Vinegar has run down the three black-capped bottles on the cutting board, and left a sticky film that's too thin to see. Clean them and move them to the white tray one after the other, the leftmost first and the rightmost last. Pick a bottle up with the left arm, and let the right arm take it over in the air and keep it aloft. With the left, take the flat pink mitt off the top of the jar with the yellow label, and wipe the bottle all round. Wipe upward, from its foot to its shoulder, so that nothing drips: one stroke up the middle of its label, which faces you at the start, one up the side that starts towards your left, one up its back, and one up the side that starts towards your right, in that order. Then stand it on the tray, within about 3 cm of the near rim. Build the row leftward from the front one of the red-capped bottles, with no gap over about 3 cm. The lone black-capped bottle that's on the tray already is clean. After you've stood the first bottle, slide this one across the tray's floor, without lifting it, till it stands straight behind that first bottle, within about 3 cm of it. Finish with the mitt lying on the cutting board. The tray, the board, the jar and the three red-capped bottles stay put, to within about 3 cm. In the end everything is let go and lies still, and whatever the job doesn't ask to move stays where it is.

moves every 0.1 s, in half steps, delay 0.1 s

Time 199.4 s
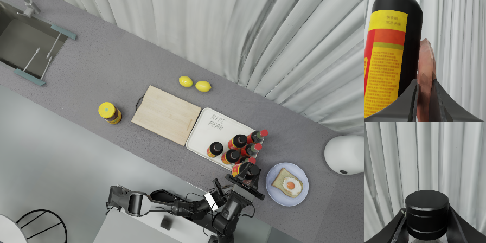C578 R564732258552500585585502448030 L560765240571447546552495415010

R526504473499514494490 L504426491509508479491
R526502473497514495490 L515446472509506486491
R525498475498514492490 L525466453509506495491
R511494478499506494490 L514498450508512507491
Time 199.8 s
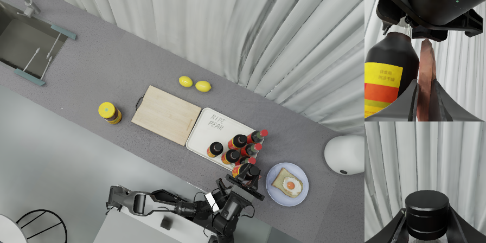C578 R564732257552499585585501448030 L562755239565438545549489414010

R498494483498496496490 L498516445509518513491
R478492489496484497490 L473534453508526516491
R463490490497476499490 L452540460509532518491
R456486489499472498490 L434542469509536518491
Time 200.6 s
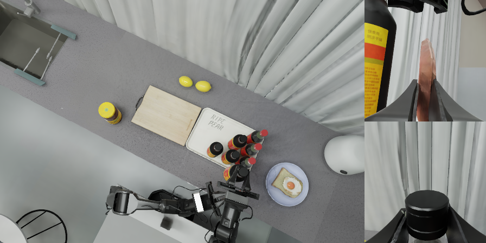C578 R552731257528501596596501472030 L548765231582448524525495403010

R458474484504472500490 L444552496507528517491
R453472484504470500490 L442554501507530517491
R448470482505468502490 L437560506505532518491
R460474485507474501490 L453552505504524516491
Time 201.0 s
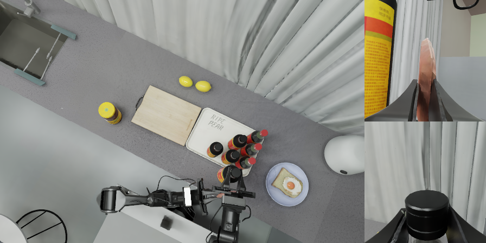C578 R544728256511502599599501489030 L538771231588453508509499400010

R457476487505472502490 L454554511504524516491
R452474487506470503490 L450558517504526516491
R444470484506466503490 L445564529500530518491
R439474487505464504490 L445562533499530516491
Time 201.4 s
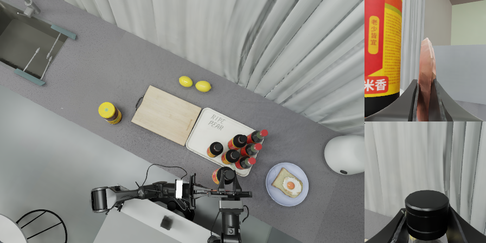C578 R537725253497500600600501503030 L529777235591460494495504400010

R446482492503468505490 L459548542498524513491
R455490496500474504490 L473538552494518510491
R470496500500482504490 L491520561490510507491
R480498501500488504490 L506506571487504505491
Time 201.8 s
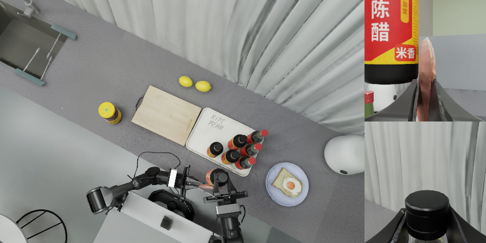C578 R532723252485499599599502515030 L523780240591464480482507402010

R486502499500490504490 L513478563479502502491
R486508499501492506490 L513454559470498500491
R483512498497490508490 L510464553470494500491
R482514496496490509490 L510460549469492501491
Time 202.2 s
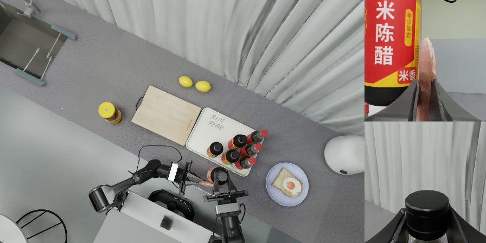C578 R532724254485498599599499515030 L524772242589461475474504403010

R484508490498490510490 L511454546466492504491
R484506486501490511490 L513450545466492504491
R484506486501490511490 L511442542465494503491
R483504484501490511490 L510434540463494503491
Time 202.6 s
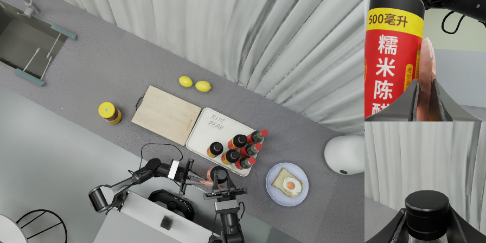C578 R532728254485500599599499515030 L524761242587458476472497404010

R483498484503490510490 L510458540466492504491
R484492482505490509490 L507478521469492505491
R484488482506492511490 L505492504471492509491
R484484482506492511490 L485506501466488509491
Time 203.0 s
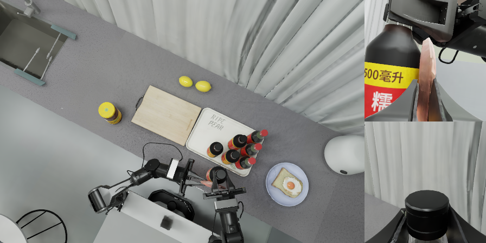C578 R532730254485501599599500515030 L524752241587456479472491405010

R487482484507492510490 L462516502463488511491
R490484489506492508490 L446532526458484511491
R487488493504494507490 L440542550454482511491
R488490495504494507490 L453544556455484510491
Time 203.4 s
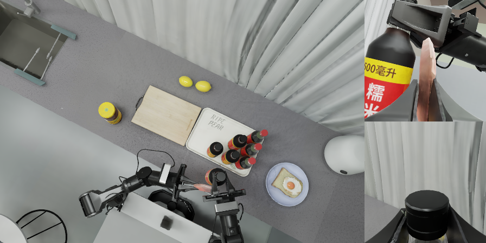C578 R532729253484500599599501516030 L514751239589455489477478405010

R488492495504494507490 L466558572452482512491
R488492495503494505490 L470570584448480514491
R488492495503494505490 L479568576455482513491
R485502501505490504490 L484572581455482513491
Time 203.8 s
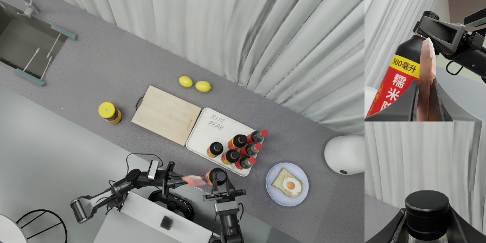C578 R532729253485500599599501515030 L505755247590456504486462409010

R480516508505486504490 L485578587452482512491
R478516509505486504490 L489574578456484512491
R473528517505484509490 L494576578456484512491
R467538524507482510490 L493576581455482510491
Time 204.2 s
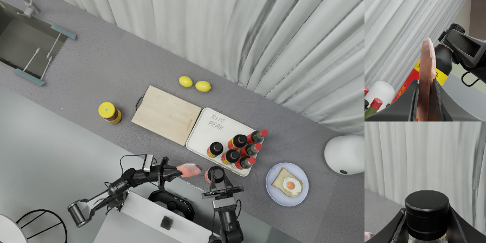C578 R530736256480502598598499520030 L501761255590461518494448415010

R466540525508482511490 L493578581455482510491
R467544528509486513490 L493580581457482509491
R469544527511492517490 L495580580457482509491
R471544527513494516490 L493582581457482509491
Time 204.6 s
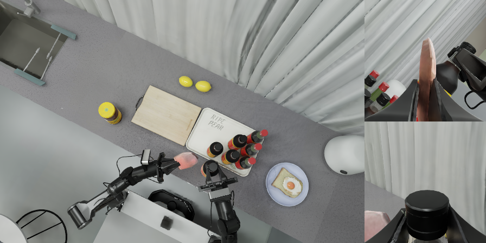C578 R526748263475501597597499525030 L498768265589467531502435424010

R477520512511494517490 L497570563465486507491
R486496499508494516490 L497578567463486506491
R493478490507496514490 L495584573461486507491
R493474488505496513490 L495590577459484508491
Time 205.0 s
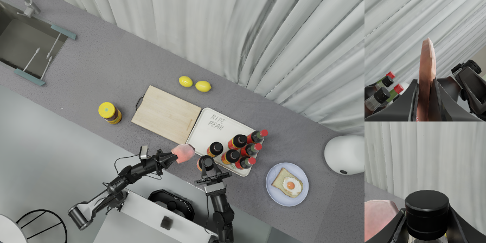C578 R524753266474496597597500526030 L496772272587471541507426433009

R493478486504494512490 L501580563466488509491
R491482487502494512490 L503576553470490507492
R490482485501494511490 L501572549471490506491
R491482487501494511490 L501572549471490506491
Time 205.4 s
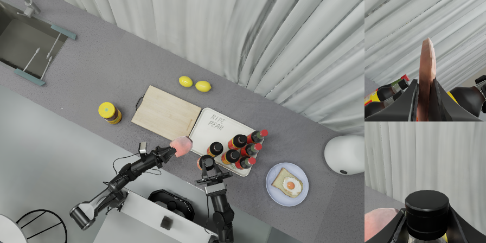C578 R524753266475495597597500525030 L495777278585477548512420441009

R491484487501494511490 L499570546473490505492
R490484485501494511490 L501566540473492505492
R490482485501494511490 L502564538476492506492
R490482485501492511490 L501562536478492505491
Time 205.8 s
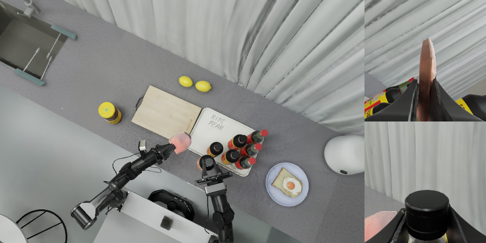C578 R524753266475496597597500525030 L494781282583481552515417446009

R490482485501492511490 L501562536478494505492
R490482485501494511490 L501562536478494505491
R488484486501492511490 L502558530480494504491
R490484485502494512490 L503554523483496507491
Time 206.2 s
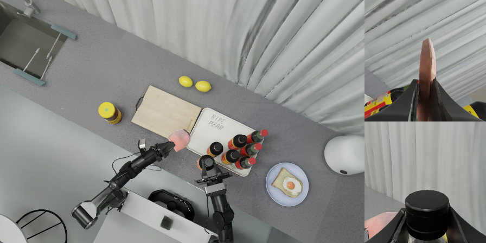C578 R524753266475495597597500525030 L493783285582483555516415450009

R491484487501494511490 L504550520485496506491
R491484487499494512490 L505548518487496505491
R490482485499494512490 L505546518487498505491
R490482485501492511490 L505546518487498505491
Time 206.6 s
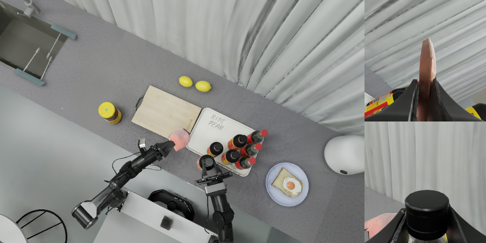C578 R524753266476496597597501525030 L493783285581484556516414451009

R490482485501492511490 L506546515487498505492
R488482486501492511490 L506546515487498505491
R487482484501492511490 L507546517487498505492
R488482486499492512490 L506546515487498505492
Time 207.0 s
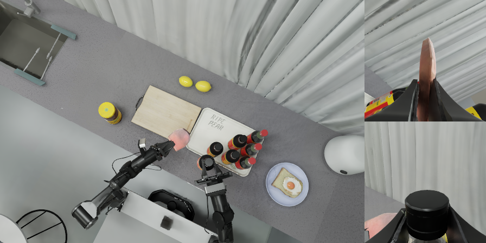C578 R524753266475495597597500525030 L493783285581484556516414451009

R488482486501492511490 L506546515487498505492
R488482486501492511490 L506546515487498505491
R488482486501492511490 L506546515487498505492
R488482486499492512490 L506546515487498505492
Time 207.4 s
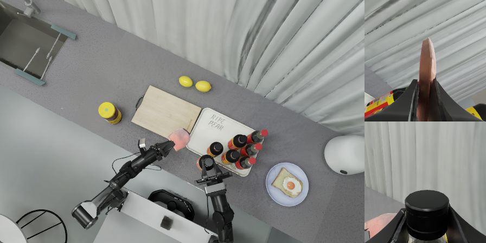C578 R524753266475495597597500525030 L493783285581484556516414451009

R500500500500500500490 L500500500500500500492
L500500500500500500491
hold
R495494496500496504490
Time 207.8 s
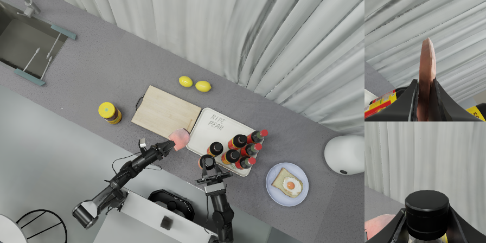C578 R524754267476496597597497524030 L493785286581486556517414453009

R495490494500496509490
R495490494499496507490
R495490494499496507490
R495490494499496507490
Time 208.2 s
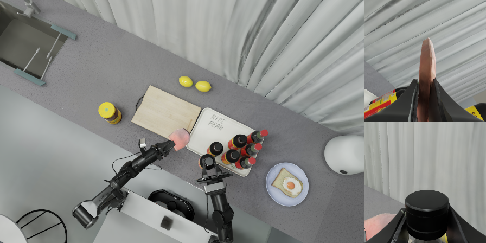C578 R524754267476496597597497524030 L493785286581486556517414453009

R480514506500498509490 L493516517491494500492
R464536517502500512490 L486534534483490502492
R456552528503502514490 L481548546476486501492
R460556544499508512490 L480564556470484502492
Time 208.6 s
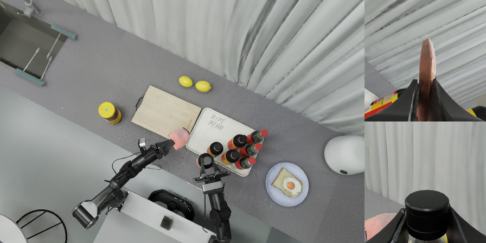C578 R521759269478494597597500522030 L492786288579488560519412457009

R470550554499516507490 L480578560466482504492
R482534552500522504490 L481576558468484503492
R497526554501526502490 L480578556468484503491
R499518555504526500490 L478578557468484503492
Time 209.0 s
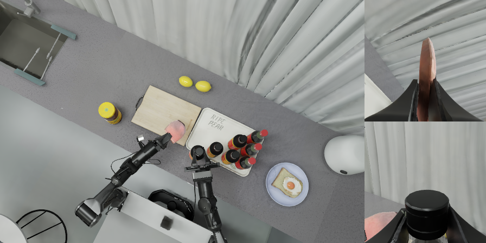C578 R517771281491496600600502509030 L488796297573499568523406474009

R496506548505520497490 L479574554471484504492
R493506542504518495490 L478576552471484504492
R488510538504514495490 L476578553470482502492
R485508533506512495490 L477574551471482501492
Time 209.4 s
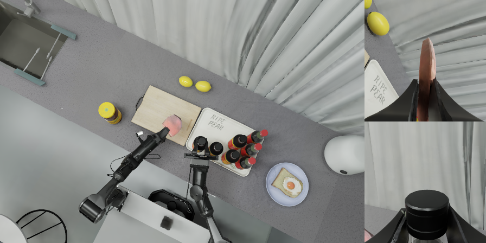C578 R522780292513497599599501487030 L485807306567512573527404491009

R487512523506508495490 L474574550471482501492
R487512514506504495490 L471574549470482502492
R485502506508500494490 L473564544473484501492
R485498497508494494490 L472564542471482501492
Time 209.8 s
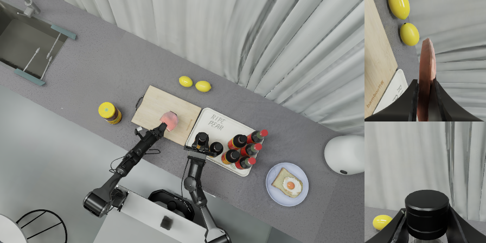C578 R525791297527498596596501473030 L480820314559525577528405510009

R484498490508488494490 L472568542470480502492
R478486489507484492490 L479550529476484501492
R474486493507482492490 L483550520477486503492
R472490494505484493490 L488552515475488504492
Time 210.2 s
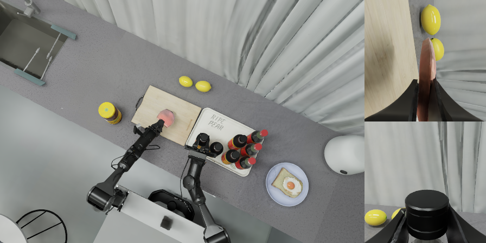C578 R526797297529499596596501471030 L477829319551538577528408526009

R471506497501482493490 L491554514478492505492
R469520501494482492490 L495552507482494505492
R466532504489480492490 L497540504489498506492
R465548507483480493490 L496532502494500505492
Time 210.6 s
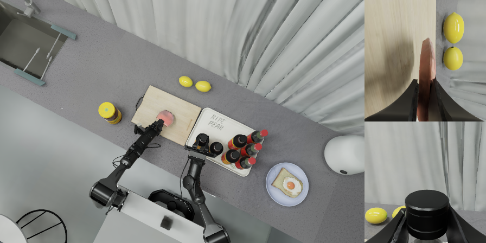C578 R526799297528498596596501472030 L476838321547547575528412538009

R463548506484480495490 L496518502498500505492
R460548505485480497490 L494510501
R461544503484480495529 L497502499499502503538
R463542499483480493529 L502500495498502501538
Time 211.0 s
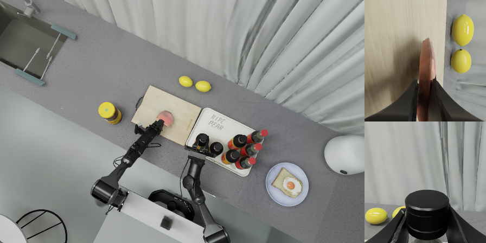C578 R526799297529498596596502471035 L476840321546549574529413539019

R457530487483480493523 L494496489500500500527
R449520472482478491505 L485492485503500501507
R441508452482478491500 L475484470504500500500
R434502440484476490500 L466472457506498499500
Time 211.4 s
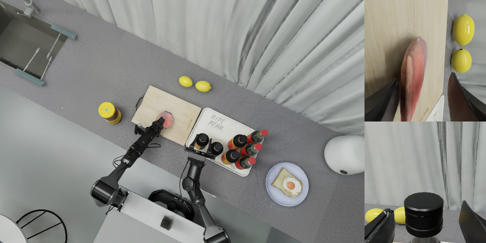C578 R524795293529498596596501471058 L475839319546549574529413540046

R431508433484476490500 L467460454510498497500
R430516431484476490500 L468456460512498496500
R430524435483476489500 L472460465512500496500
R438534460485474488500 L480476474508500498500
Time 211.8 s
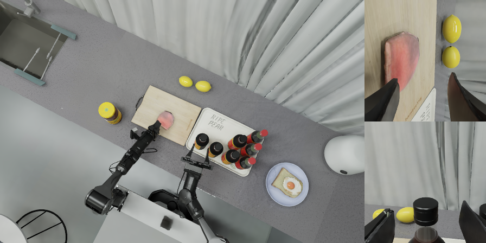C578 R521789281529497596596502471058 L472833314547544577526410536046

R445540486485474488500 L482474478509500500500
R447548503485474488500 L484470479511500499500
R448550509485474488500 L484470479510500497500
R449550511483474489500 L486476482508500498500
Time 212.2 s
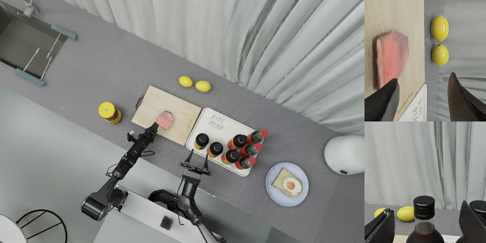C578 R520788277530497595595502470058 L469826311548538579523407530046

R447550512482474487500 L488482486506500499500
R447550510484472486500 L489486488
R447546510485472488500 L489490488504500500500
R447546510485472488500 L490492489
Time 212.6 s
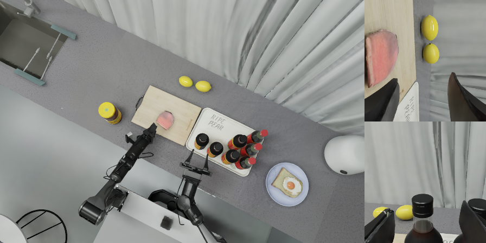C578 R520788277530498595595502470058 L468822309548534581521406527046

R446546513485472488500 L490494489504500500500
R446546513485472488500 L493494490
R446546513485472488500 L494500492
R445546511485472488500 L495502494
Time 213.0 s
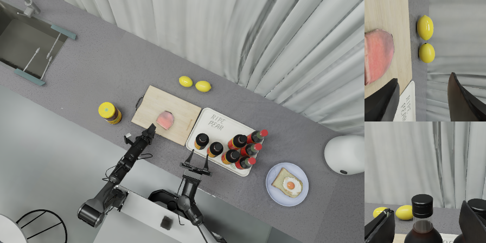C578 R520788276530498595595502470058 L467820308549532581520405525046

R445546511485472488500 L495506496
R446546513485472488500 L496508497
R446546513485472488500 L496510497
R446546513485472488500 L496510497
R446546513485472488500 L496508497
R445546511485472488500 L496508497
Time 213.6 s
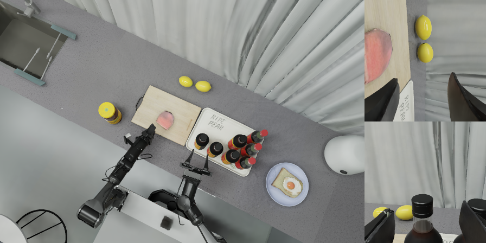C578 R520789276530498595595501470058 L467820308549532582520405525046

R447542512485474490500 L496510497
R454534511489476492500 L496510497
R457528509490478494500 L496508497
R457528509490480494500 L496510497
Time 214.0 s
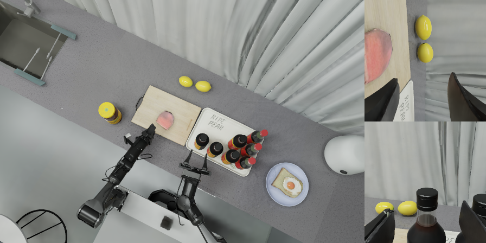C578 R519790277527499596596498473058 L467820308549532582520405525046

R460528510490480494500 L496508497
R460526510491480496500 L496510497
R460528510491480496500 L496510497
R462528509490480494500 L496508497
R462528509488480495500 L496510497
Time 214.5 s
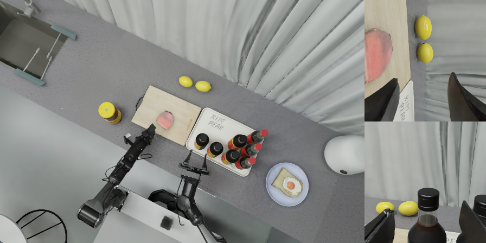C578 R518790277527499596596498473058 L467820308549532582520405525046

R462528509489480497500 L496510497
R462528509489480497500 L496508497
R462526509489482497500 L496508497
R462528509491482496500 L496510497
R462526509491482496500 L496510497
R464526510489482497500 L496508497
R464526510489482497500 L496508497
R464526510491482496500 L496510497
R464526510490482498500 L496508497
R464526510490482498500 L496510497
R500500500500500500500 L500500500500500500500
hold
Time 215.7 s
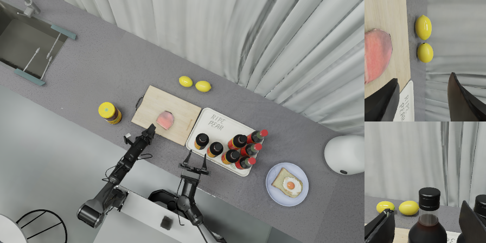C578 R519790276527498596596497472058 L467820308549532582520405525046

R492504502
R479510507496488500500
R473512510493486499500
R472514510493484499500
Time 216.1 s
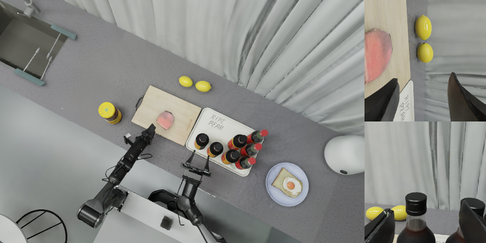C578 R522789276533496594594498467058 L467820308549532582519405525046

R469514510493484499500
R469514510493484499500
R469514510493484499500
R470514511493484499500
R472512510495484498500
R469512510495484498500
R469514510493484499500
R469514510495484498500
R469514510495484498500
R470514511493484499500
R469514510493484499500
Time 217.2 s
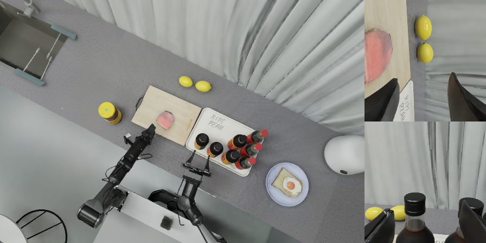C578 R522789275533496594594499467058 L467820308549532582519405525046

done
